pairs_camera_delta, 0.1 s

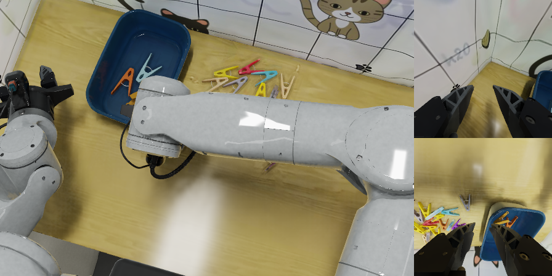R -74 -41 965, -4 -4 100, -97 -23 -5, 33. L -332 -121 974, -25 -63 73, 95 -29 7, 37. Camera 1035, 0 -24 -97

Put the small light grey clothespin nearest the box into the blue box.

R: position x=+20 y=+23 z=+8 rotation rx=-0.1 ry=+1.9 rz=-2.6 grip=+1 | L: position x=+0 y=+0 z=+0 rotation rx=+0.1 ry=+0.0 rz=+0.0 grip=+1
